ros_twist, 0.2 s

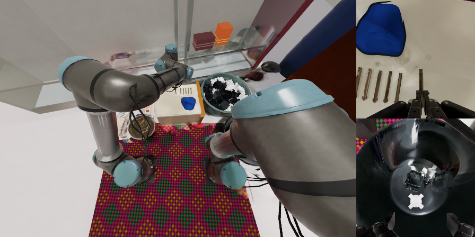R 227 -571 94, -1 0 -100, 100 -8 -1, 87. L 638 49 48, -14 -4 -99, -18 98 -2, 7. Camera 67 9 747, 38 1 -93, 2 -100 -1

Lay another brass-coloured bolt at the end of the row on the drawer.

right_twist: {linear: {x: 0.000, y: 0.000, z: 0.000}, angular: {x: 0.00, y: 0.00, z: 0.00}}
right_gripper: {position: 0.088}
left_twist: {linear: {x: 0.018, y: -0.030, z: -0.027}, angular: {x: -0.01, y: 0.03, z: -0.16}}
left_gripper: {position: 0.000}
